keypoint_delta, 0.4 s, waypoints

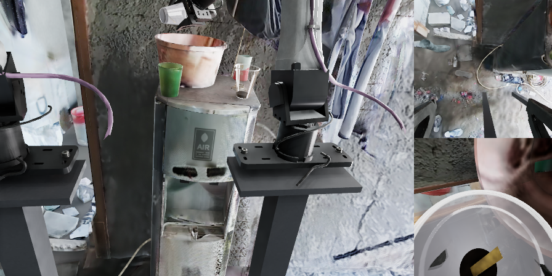R -82 79 891, -68 55 47, 41 83 -38, 60. L -370 -21 641, -5 88 47, 99 -2 15, 90. Camera 279, 3 46 89, 100 -7 0

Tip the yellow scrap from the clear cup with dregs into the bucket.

R510515556473460465417432419 L500500500
